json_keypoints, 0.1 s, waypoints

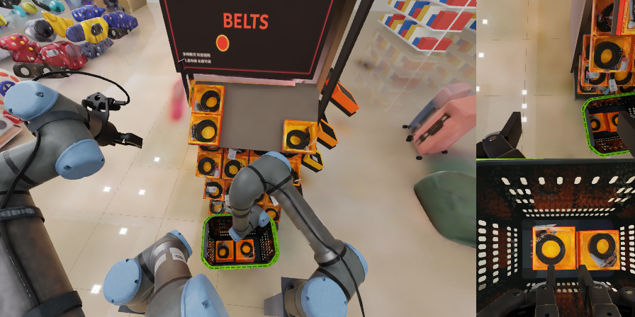R 365 -76 535, -27 -3 -96, -13 99 0, 24. L 369 364 1306, 48 1 -88, -1 -100 -2, 88. Camera -48 -45 1777, 64 4 -77, 8 -100 1
{"right": {"points": [397.9, -72.4, 650.5, 367.8, -97.9, 535.1, 362.1, -54.6, 535.3]}, "left": {"points": [311.8, 363.0, 1411.2, 369.2, 310.6, 1305.1, 369.7, 418.2, 1306.9]}}

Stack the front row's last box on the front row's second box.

{"right": {"points": [401.6, -85.7, 697.6, 371.8, -111.7, 582.2, 366.3, -68.4, 582.1]}}
